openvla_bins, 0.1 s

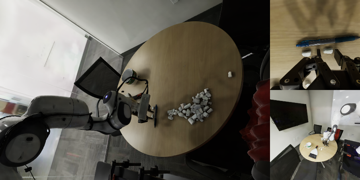R 100 156 936, 68 35 64, -21 93 -29, 37. Camera 741, -68 -35 -64

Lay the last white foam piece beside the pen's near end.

128 128 128 128 128 128 111
